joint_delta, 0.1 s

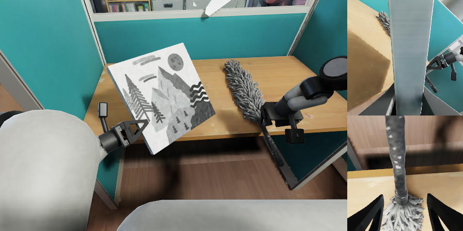R joints -46 70 -51 -107 -68 -53 -38, 464 -277 74, 22 1 -98, -2 100 1, 54. L joints -13 91 -55 -127 94 -23 -40, 423 157 129, 62 -78 -1, -55 -45 71, 22. Torso joints 559. Base. Camera 65 61 534, 69 0 -72, 0 -100 0

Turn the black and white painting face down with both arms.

R439513487480619500404516 L505496495492396427573478 B500500500
